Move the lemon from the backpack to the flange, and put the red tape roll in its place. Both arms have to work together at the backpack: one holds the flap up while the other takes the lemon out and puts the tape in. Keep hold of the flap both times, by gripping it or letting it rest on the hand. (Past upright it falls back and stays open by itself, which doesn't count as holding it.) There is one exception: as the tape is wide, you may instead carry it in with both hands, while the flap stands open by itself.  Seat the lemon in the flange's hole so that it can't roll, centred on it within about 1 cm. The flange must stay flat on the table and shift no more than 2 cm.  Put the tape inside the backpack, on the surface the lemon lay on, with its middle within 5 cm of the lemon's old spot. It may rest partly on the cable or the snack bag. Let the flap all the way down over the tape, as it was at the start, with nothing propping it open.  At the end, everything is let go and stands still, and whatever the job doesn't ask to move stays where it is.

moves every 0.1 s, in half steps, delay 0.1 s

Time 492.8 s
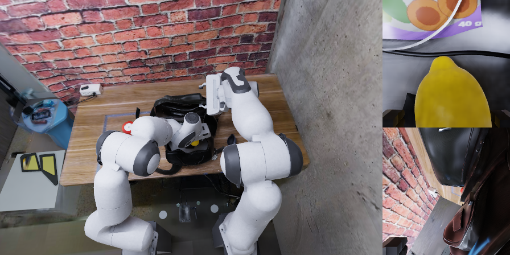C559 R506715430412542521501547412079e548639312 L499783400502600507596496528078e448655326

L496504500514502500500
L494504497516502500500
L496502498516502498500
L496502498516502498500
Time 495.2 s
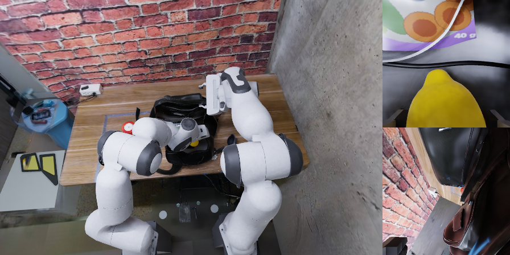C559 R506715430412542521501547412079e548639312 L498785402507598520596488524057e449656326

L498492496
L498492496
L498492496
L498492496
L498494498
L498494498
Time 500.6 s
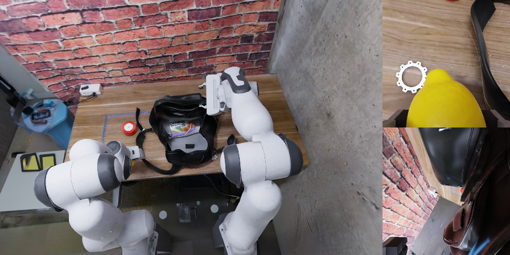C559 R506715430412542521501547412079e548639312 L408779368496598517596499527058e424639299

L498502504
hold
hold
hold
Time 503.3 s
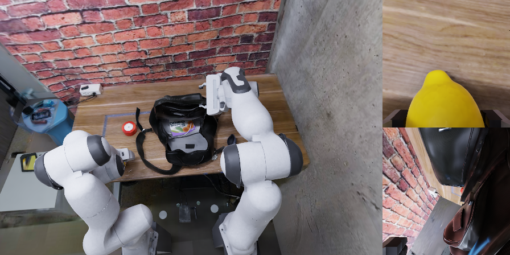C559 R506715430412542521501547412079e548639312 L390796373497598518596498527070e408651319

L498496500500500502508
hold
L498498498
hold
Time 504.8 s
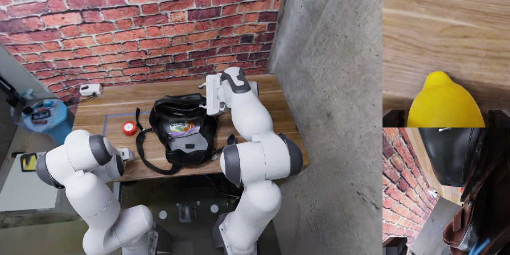C559 R506715430412542521501547412079e548639312 L389796373496598517596499526077e409651319

hold
hold
hold
hold
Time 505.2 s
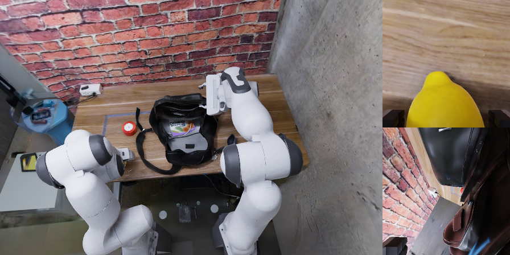C559 R506715430412542521501547412079e548639312 L389796373496598518596499527077e410650318

L500476498
L500454498
L500416514498504500500
L505386525494508499500
L510402574490522499500
L512430620486534498500
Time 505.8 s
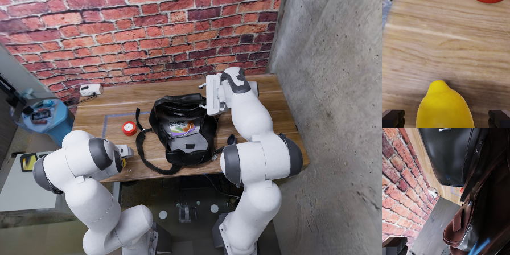C559 R506715430412542521501547412079e548639312 L390785377496599516597500524077e413647313

L512468658482542498500
L511502682478548495500
L512526689476550495500
L511542686477550493500
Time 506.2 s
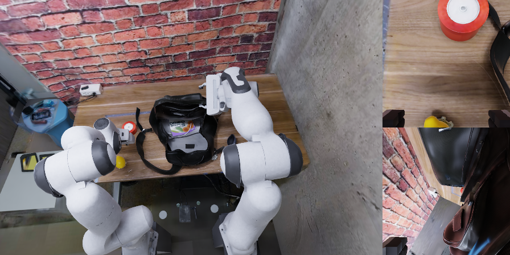C559 R506715430412542521501547412079e548639312 L392776398497600508600502504077e415647314

L506562658481542494500
L501574629485534494500
L499576582491522495500
L498570548494514495500
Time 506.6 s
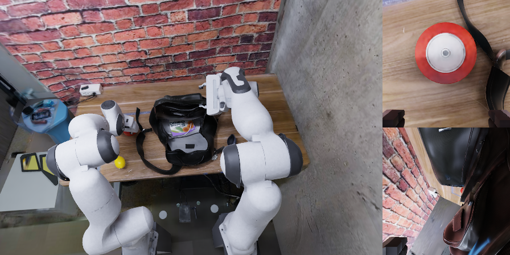C559 R506715430412542521501547412079e548639312 L393781416499600501599502489077e412656326

L497548524496510496500
L498526514496508496500
L498510514498508496500
L496504514500508496500
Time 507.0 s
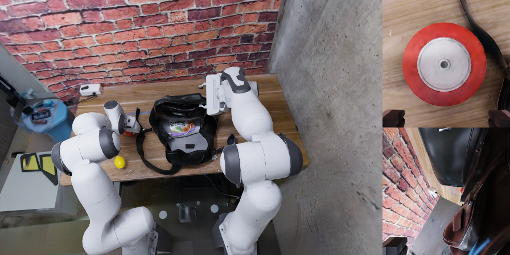C559 R506715430412542521501547412079e548639312 L393788419499600500599501487077e410661331

L499506512498508496500
L499508510498508496500
L499508508498508496500
L499508508498508496500
L499508508498506496500
L499508508498506496500
L499508508498506496500
L499508508498506496500
L499508508498506496500
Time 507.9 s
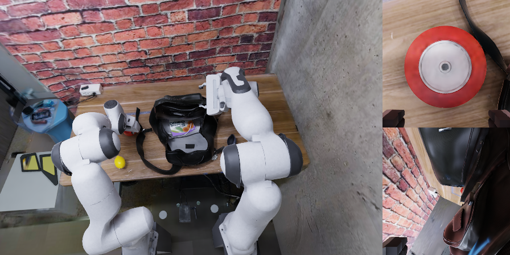C559 R506715430412542521501547412079e548639312 L393787419499600500599501486077e410661331

L499508508498506496500
L499508506
L502508504
L502506502
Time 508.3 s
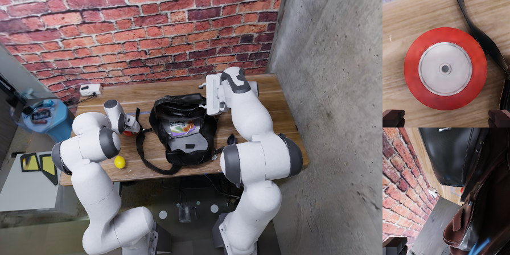C559 R506715430412542521501547412079e548639312 L393788420499600499599500484077e410662332

L502504502
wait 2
L502520504
L500536504
L499548506
L499554510
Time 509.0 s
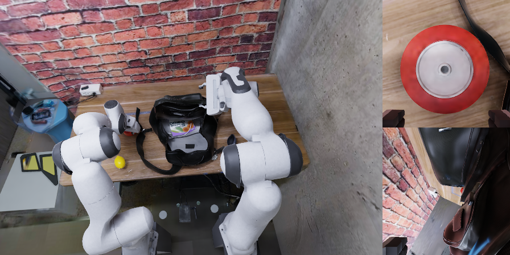C559 R506715430412542521501547412079e548639312 L393790420500600499599500483077e409663333

L498542518
L497528524
L497512522
L498502516
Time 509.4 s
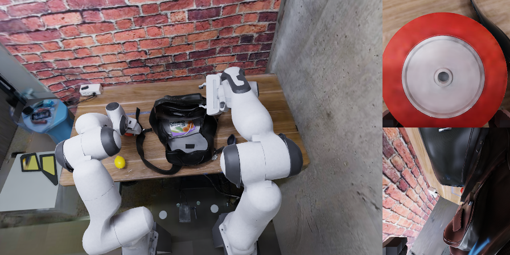C559 R506715430412542521501547412079e548639312 L393796421501600498599499484077e408667336

L501500510
L501500506
L504500504
L504500502
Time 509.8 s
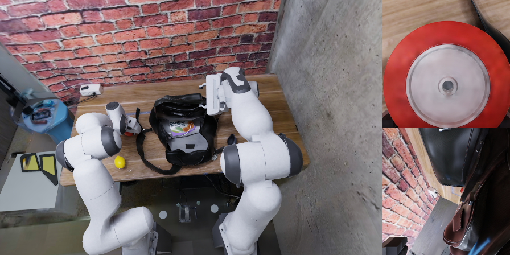C559 R506715430412542521501547412079e548639312 L392796422501600499599499484077e408668336

L504500502
L504500502
L504500502
L504500502
L504500502
L504500502
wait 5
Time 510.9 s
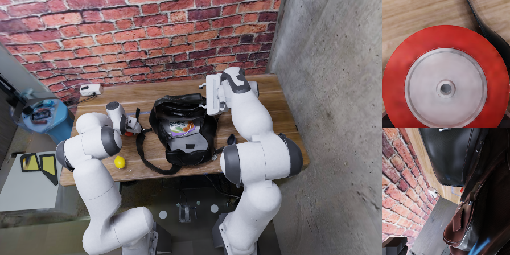C559 R506715430412542521501547412079e548639312 L393796423501600499599499483077e408668337

hold
L500502500
hold
L500502502
L500500504
L499500506
L499500506
L499500508
L499500510
L499500510
L499500508
L501500508
L501500506
L501500506
L499500506
L499500506
L499500506
L499500506
L499500506
L499500506
L500500504
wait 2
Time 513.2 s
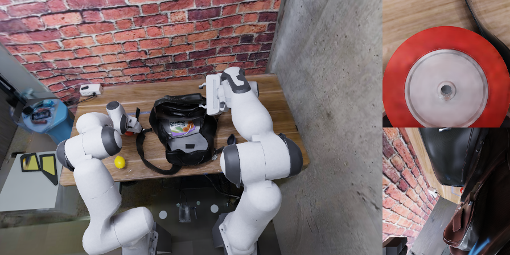C559 R506715430412542521501547412079e548639312 L393796424501600500599499484077e408669337

hold
hold
L498500498498500500495
L498498498498500500495
L498498500498500500495
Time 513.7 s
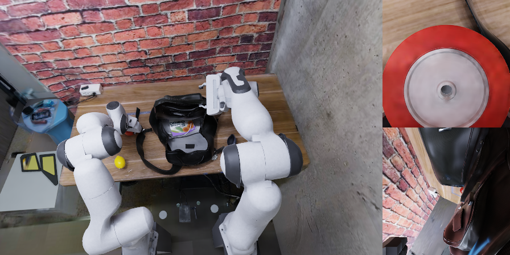C559 R506715430412542521501547412079e548639312 L393796424501600500599499484077e408669337

L498498500500500500508
hold
hold
hold
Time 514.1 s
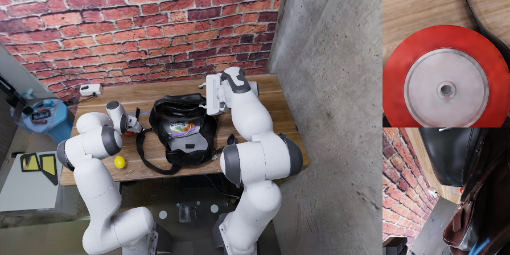C559 R506715430412542521501547412079e548639312 L393796424501600499599499484077e408669337

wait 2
L500480498
L500462498
L500422498
L500386496
L521350472498496502500
L542330450498494502500
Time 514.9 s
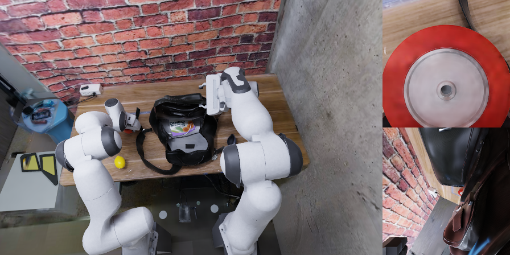C559 R506715430412542521501547412079e548639312 L392787426501600500599499484077e410664333

L579350410498488500500
L607378373500482502500
L632410352498476502500
L643430345498474504500
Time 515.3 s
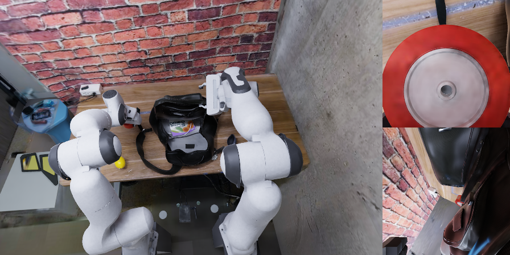C559 R506715430412542521501547412079e548639312 L404768417503600499599497489077e417651321

L655444363500478504500
L659454381502480504500
L667466413504486504500
L671478435504488504500
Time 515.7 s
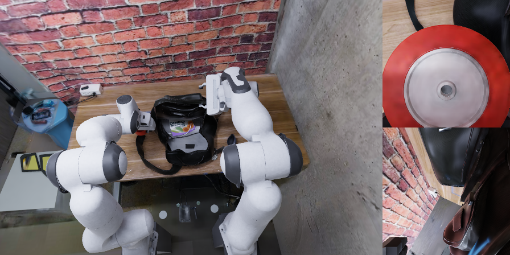C559 R506715430412542521501547412079e548639312 L426761404503600498600497496077e426643309

L672488454504490504500
L673494466504492502500
L670498471504494502500
L668498475504494504500
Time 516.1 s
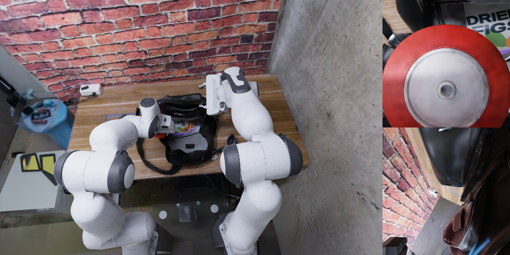C559 R506715430412542521501547412079e548639312 L454759398503600498600497498077e433641305

L667500483504494504500
L666502491502494504500
L659520496501496506500
L653538500499496506500
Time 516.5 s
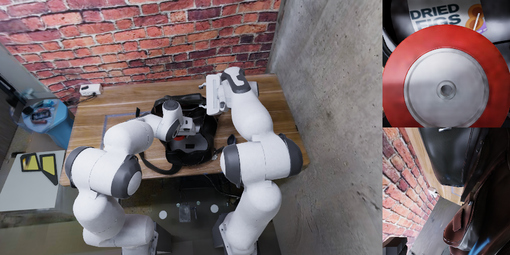C559 R506715430412542521501547412079e548639312 L484758394504600499600496498077e439642307

L608574504499496506500
L568600508499496506500
L527608511502496504500
L500602514502494504500
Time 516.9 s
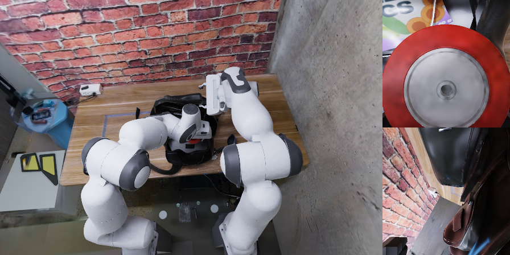C559 R506715430412542521501547412079e548639312 L500769393503600498600497498077e443647316

L492578513504494504500
L493554509506496505500
L499534508506496505500
L502522504506498505500
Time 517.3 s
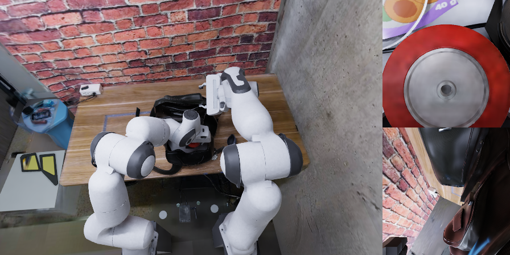C559 R506715430412542521501547412079e548639312 L498780394503600497600497499077e445653323

L502512504506498505500
L500506504507498505500
L500504504507496505514
L498502504507496505500
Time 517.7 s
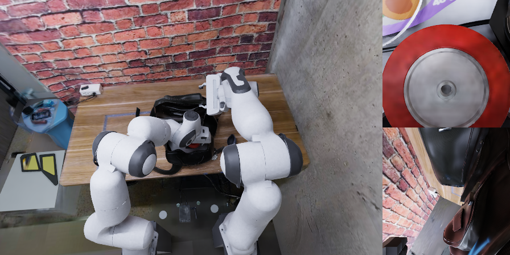C559 R506715430412542521501547412079e548639312 L499781394503600497600497499077e445654325

L498502502506496505500
L498502502506498505500
L498502502506498505500
L498502500506498505500
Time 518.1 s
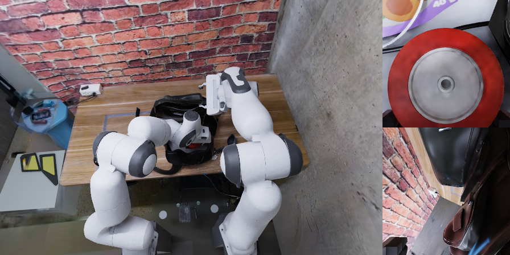C559 R506715430412542521501547412079e548639312 L499781395503600497600497499077e445654325

L498502500506498505500
L498502500506498505500
L498502500506498505500
L496502500506496505500
L498504500504496502500
L498504498
L496504498
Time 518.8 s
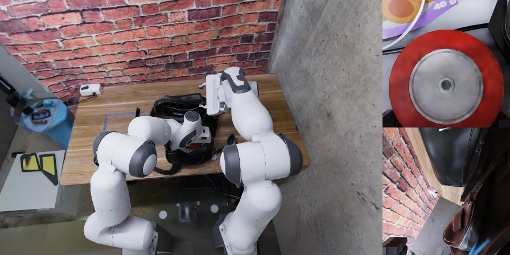C559 R506715430412542521501547412079e548639312 L499781395502600499600498500077e445654325

L496504498
L496504498
L496504498
L496504498
L496504498
L496502496
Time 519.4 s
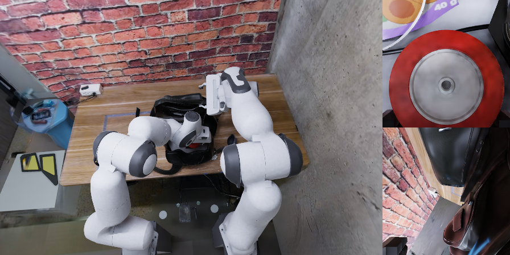C559 R506715430412542521501547412079e548639312 L499781395502600499600498500077e445654325

L498502496
L498500496
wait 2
L497488490
L498476484
L494442483
L490408481
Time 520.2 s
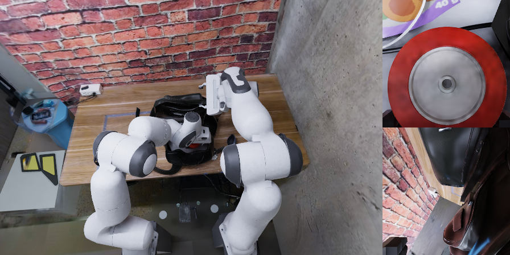C559 R506715430412542521501547412079e548639312 L499781395501600499600499501077e445653324

L453380472
L414366462
L365386452
L331414446
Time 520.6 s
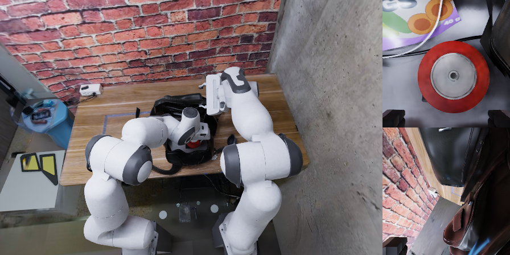C559 R506715430412542521501547412079e548639312 L495769395501600501600499502077e443647316

R499498494502500500500 L318440439
R499496488504500500500 L318456437
R499494474508500501500 L322460437
R501494460512500499500 L328458442
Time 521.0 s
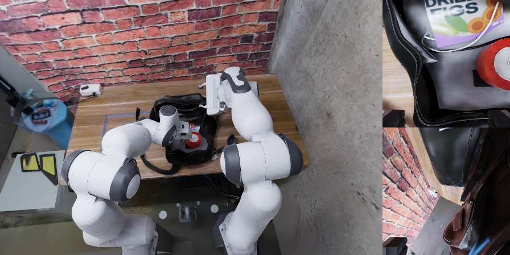C559 R506714430412541521501547412079e549639312 L469760390500600500600500502077e437639301

R501502442518500500500 L332456442
R496508427522500499500 L334454442
R494520411526498499500 L337456443
R493526401528498499500 L339456443
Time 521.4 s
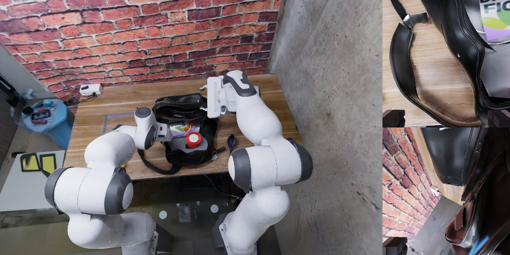C559 R508715424412539525500555416079e556637306 L439756384499600500600501502077e433636289

R494536397530500497500 L359460449498504496500
R496542397530504497500 L375464453498504496500
R495548401531508496500 L406470461498504496500
R495554405531508494500 L429474466498506496500
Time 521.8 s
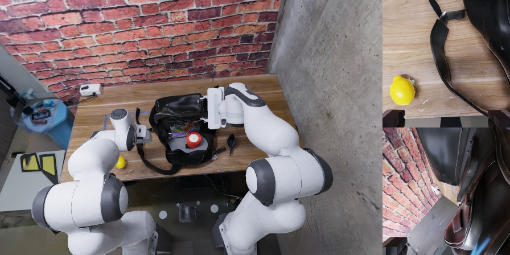C559 R508720413412537530501565424079e564636299 L419752380499600500600501503077e432635282

R496560411531510490500 L457480473498506496500
R496564417530512487500 L476484477498506496500
R497568423528514487500 L488486479498506498500
R496570429526514487500 L492488481498506498500
